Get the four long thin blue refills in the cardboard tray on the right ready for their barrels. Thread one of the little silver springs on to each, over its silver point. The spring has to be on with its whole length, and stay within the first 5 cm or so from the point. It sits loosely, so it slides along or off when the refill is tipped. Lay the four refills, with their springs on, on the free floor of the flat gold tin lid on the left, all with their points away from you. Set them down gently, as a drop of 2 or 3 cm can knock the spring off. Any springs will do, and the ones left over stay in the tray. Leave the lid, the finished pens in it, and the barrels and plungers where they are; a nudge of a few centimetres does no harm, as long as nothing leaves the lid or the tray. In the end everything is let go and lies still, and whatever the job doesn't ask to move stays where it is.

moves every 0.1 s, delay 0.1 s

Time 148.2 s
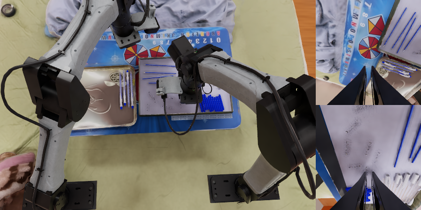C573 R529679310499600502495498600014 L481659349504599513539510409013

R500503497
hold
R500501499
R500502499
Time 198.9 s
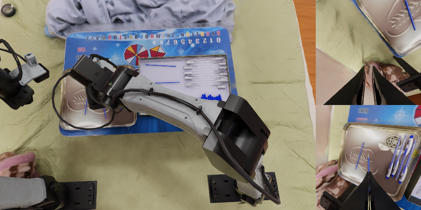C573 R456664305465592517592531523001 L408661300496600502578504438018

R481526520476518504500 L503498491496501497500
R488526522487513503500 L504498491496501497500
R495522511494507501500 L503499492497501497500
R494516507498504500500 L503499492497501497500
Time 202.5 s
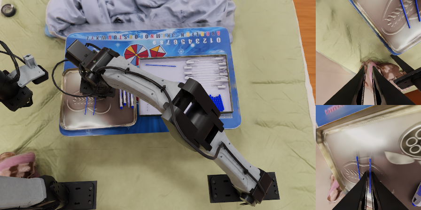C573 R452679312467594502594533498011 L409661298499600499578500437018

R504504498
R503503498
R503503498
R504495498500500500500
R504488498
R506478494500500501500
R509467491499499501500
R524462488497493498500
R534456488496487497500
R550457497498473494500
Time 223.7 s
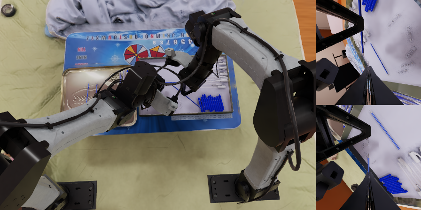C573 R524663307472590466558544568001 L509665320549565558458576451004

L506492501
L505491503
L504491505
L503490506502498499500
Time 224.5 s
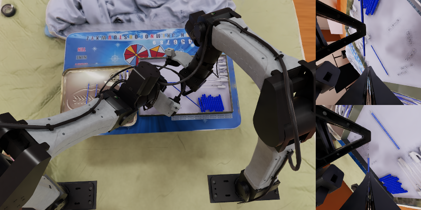C573 R524663307472590466558544568001 L511664319548565558458576450004

L501497502
L500498501
hold
hold
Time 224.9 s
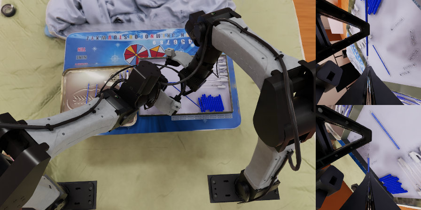C573 R524663307472590466558544568001 L511663320548565559458576451004

hold
hold
hold
hold
hold
L501498500
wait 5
L505499495
L510499491
L509499491
L505499495
hold
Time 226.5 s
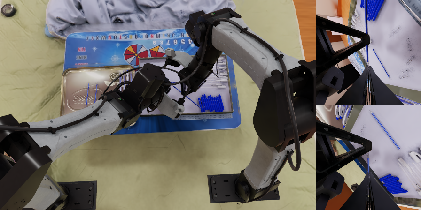C573 R524663307472590466558544568001 L514663317550565558457576452004

hold
hold
hold
hold
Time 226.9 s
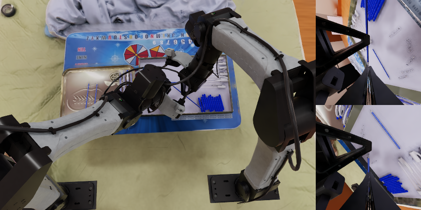C573 R524663307472590466558544568001 L514663317549565558458576451004

hold
L502500498
L504500496
L506500494
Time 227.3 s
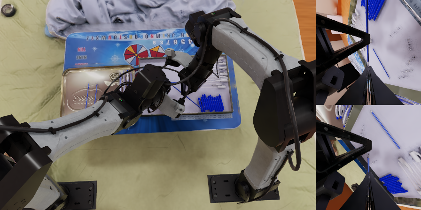C573 R524663307472590466558544568001 L514663318548565559458576451004

L508500492
L507500493
L506500494
L504500497
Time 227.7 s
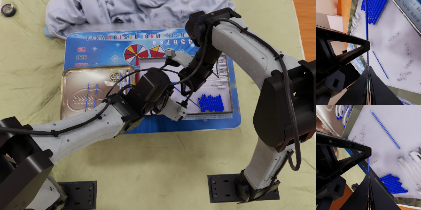C573 R524663307472589466558545568001 L515663316548565559458576451004

L503500498
L503500498
L503500498
L503500498
L503500498
L502500498
L502500499
L502500499
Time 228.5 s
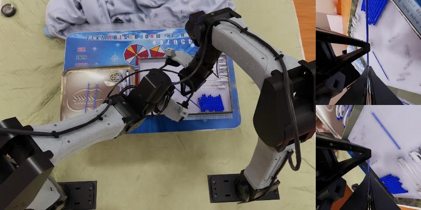C573 R524663307471589466558545568001 L516663315548565559458576451004

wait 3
L501500499500500499515
L501500500500500499515
L501500500500500499509
L499500502
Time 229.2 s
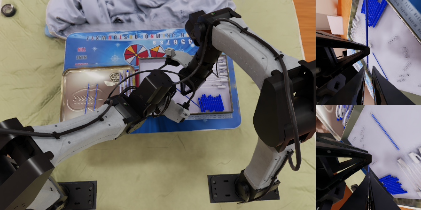C573 R524663308471590467558544568001 L517663315549565559458576451018

R501500498 L498500502
R501500498 L498500502
R501500498 L495500498500500501500
R500500498 L492500494499500502500
R500500498 L482499488498498505500
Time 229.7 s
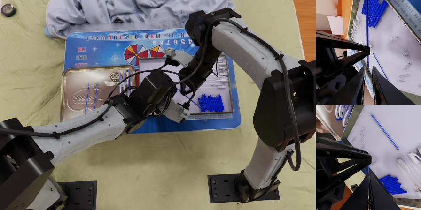C573 R524663308471590467558544568001 L517663315549564559458577451018

R500500498 L472499484497496508500
R501500498 L455505481493491512500
L442513481490485516500
R487496517511501511500 L426521478484478520500
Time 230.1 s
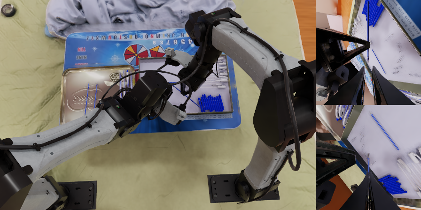C573 R524663308471590467558544568001 L512659311546566559458575449018

R473493536524501523500 L414525476480473522500
R462477550542503533500 L401523474475467521500
R456461559556504539500 L393519471472463519500
R456450554561513536500 L390515471469458514500
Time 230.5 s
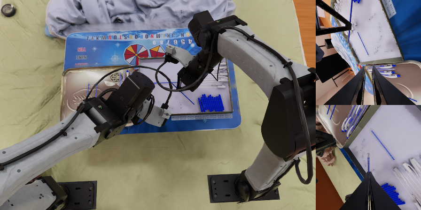C573 R519663312456589484553539575001 L492660306524580555465560428018

R456443550562522532500 L391511471467455509500
R455464530545532522500 L394506474467453504500
R454483515530540515500 L399502475468453500500
R447493509517544509500 L404501476470455496500
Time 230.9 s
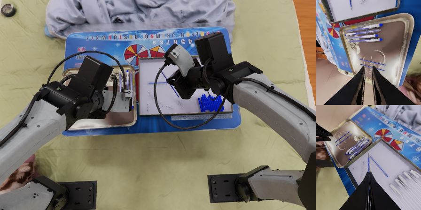C573 R510657314440574530559517579001 L458661303498593536505536407018

R444494515510545506500 L410502476471458494500
R443502509500541498500 L420505477473464492500
R446514497490536491500 L430509478475469491500
R446514490475534490500 L445509480479477491500
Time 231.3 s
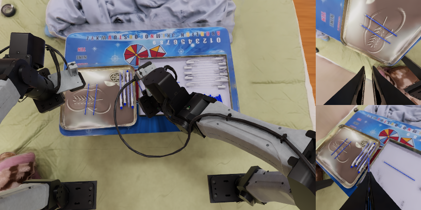C573 R487663307458577547582511556001 L424659302493599513558515420018

R448516483464532491500 L456507484484483492500
R450514490456532496500 L475506486488491494500
R453515492452531500500 L488505485489497495500
R461520504457526503500 L500505484490501496500
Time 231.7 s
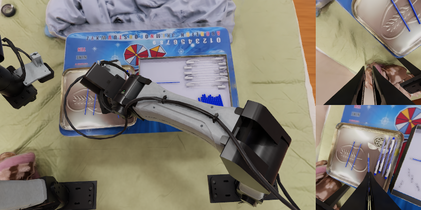C573 R467663305471591530593519531001 L411660302496600507572508431018

R468524515465521506500 L503505485491502496500
R483528516477515504500 L505506485491502497500
R491528515486510503500 L504506485492502497500
R496522505493505501500 L504506486492502497500
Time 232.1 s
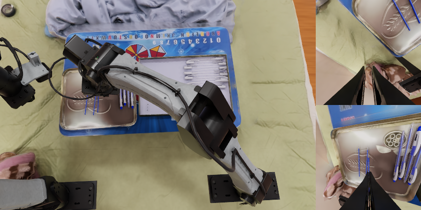C573 R458669311471596507596528504001 L410659301497600506572507431018

R494515502496502501500 L504506486492502497500
R492510501 L503506487492502498500
R492508503 L502504490495501499500
R491508504 L501501494497501499500
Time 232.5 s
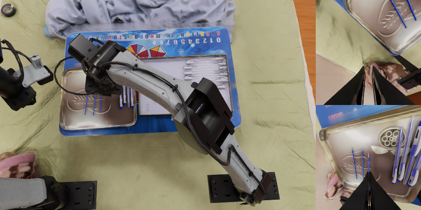C573 R459672311473596503596527499001 L411661299499600501571501430018

R491508505 L500500497
R491508505
R491508505
R493507504
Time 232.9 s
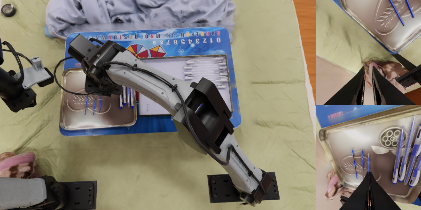C573 R459673311473596502596527499001 L412661298500600499570499429018

R495504503
R495499503
R496497502
R497498501
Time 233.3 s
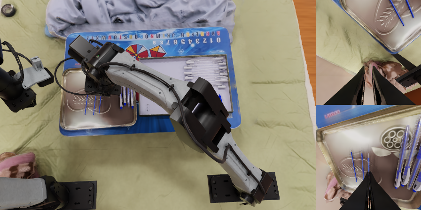C573 R458674312472596503596528499001 L412661298500600499570499429018

hold
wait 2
R501503499
R501506499
R502512498499500498500
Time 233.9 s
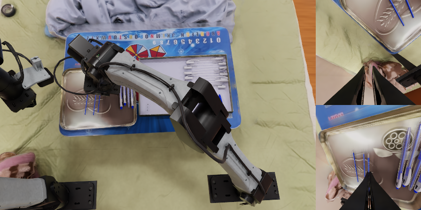C573 R457674312471596503596529499001 L412661298500600499570499429018

R504518496497500496500
R506522495496500495500
R506521495497500495500
R505512496498500497500
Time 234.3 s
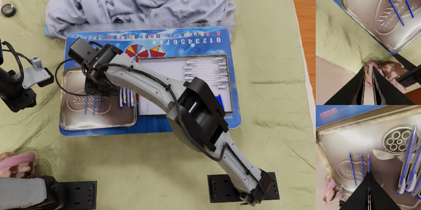C573 R457678312473596502596527498001 L412661298500600499570499429018

R503505497
R504504497
R504504498
R504504498499500498514
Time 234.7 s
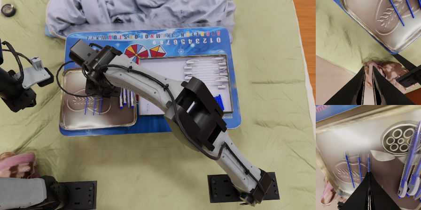C573 R458680312474597501597526498001 L412661298500600499570499429018

R504504497499500498509
R504504497
R504504498
R504504498
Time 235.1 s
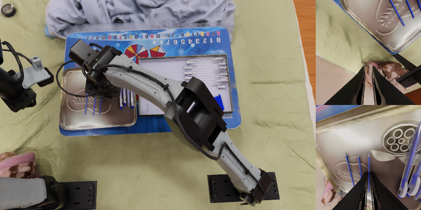C573 R457680312474596501596526498011 L412661298500600499570500429018

R503504498
R503503498
R502503498
R502502498
R503495498500500500500
R503487498501500501500
R505476495
R507466492500499502500
R517460490498493500500
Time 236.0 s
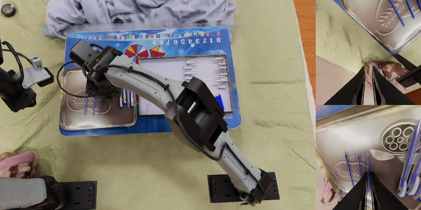C573 R459680310475597500597525498011 L412661298500600499570500429018

R524454491498487499500
R535457500499474497500
R545463509501463494500
R551468526507450494500
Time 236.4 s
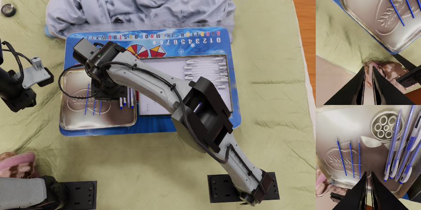C573 R468674308483598492597518515011 L412661298500600499570500429018

R553474534512440494500
R553482537517431494500
R551487539520426493500
R550489534521426495500
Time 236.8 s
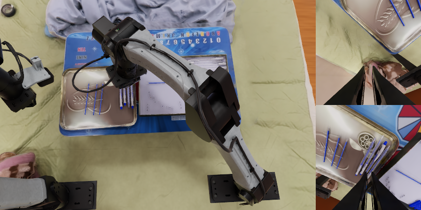C573 R481671318491599494579511560011 L412661298500600499570500429018

R549485530521428497500
R543482523518436500500
R538485520516443501500
R527492513511458501500
